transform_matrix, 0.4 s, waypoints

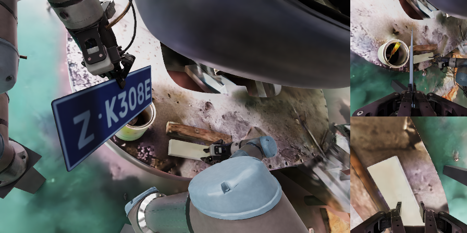R 417 -331 68, -2 28 -96, -100 -1 1, 41. L 274 94 407, 10 -54 -84, 20 -81 55, 3. Camera -5 -4 847, 54 -13 -83, 41 -82 39
right matrix: 0.005 -1.000 -0.015 0.417 -0.961 -0.009 0.276 -0.331 -0.277 0.013 -0.961 0.068; gripper: 0.041
left matrix: 0.974 0.203 0.098 0.274 0.224 -0.812 -0.539 0.094 -0.030 0.547 -0.837 0.407; gripper: 0.003

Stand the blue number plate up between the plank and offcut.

right matrix: -0.566 -0.805 0.177 0.368 -0.572 0.539 0.618 -0.330 -0.593 0.249 -0.766 0.075; gripper: 0.000
left matrix: 0.949 -0.310 0.051 0.309 -0.237 -0.813 -0.533 -0.057 0.207 0.494 -0.845 0.358; gripper: 0.000
